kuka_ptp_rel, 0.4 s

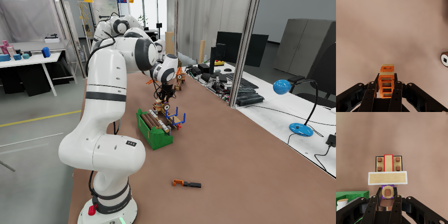R joints 60 30 -9 -99 24 139 -61, 411 59 143, -3 27 -96, 99 13 0, 30. L joints -7 25 21 -110 -18 119 -19, 545 626 104, -19 -18 -96, 68 -73 0, 32. Camera 53 -936 716, 30 79 -53, 93 -36 0

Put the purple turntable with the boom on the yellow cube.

R: PTP_REL {A1 0.06, A2 -0.13, A3 -0.23, A4 1.83, A5 -0.56, A6 -2.04, A7 0.54}
R: GRIP(63.9)
L: GRIP(0.0)
